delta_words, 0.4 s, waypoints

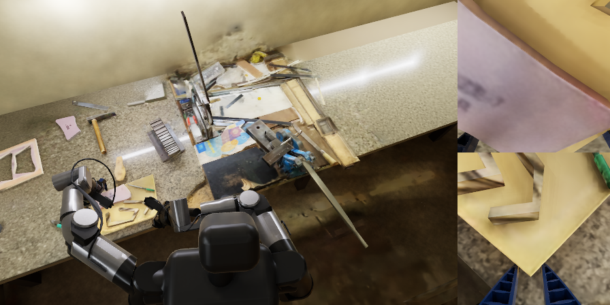R -330 1227 412, -53 80 29, 47 0 88, 21. L -622 1223 485, -5 100 7, -46 4 -89, 101. Camera 1255, -1 86 52, 100 1 0

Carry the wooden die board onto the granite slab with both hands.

R left 20 up 9 near 6 ccw 1 tipleft 3 close 4 L right 8 down 8 near 1 cw 1 tipright 1 close 1
